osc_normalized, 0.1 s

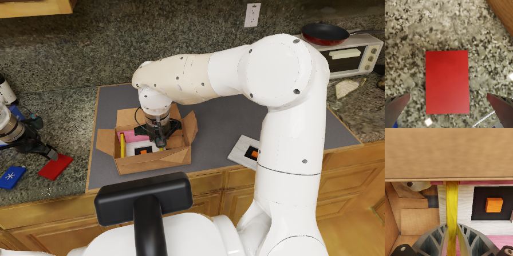R 464 -34 128, 27 1 -96, -1 100 1, 10. L 509 359 82, 21 -15 -97, -56 -83 1, 84. Camera -118 -31 735, 71 -14 -69, -19 -98 0

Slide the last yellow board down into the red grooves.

[-0.005, -0.002, -0.004, 0.000, -0.004, -0.001, 0.49, 0.023, -0.001, -0.062, 0.000, -0.007, 0.012, -1.00]
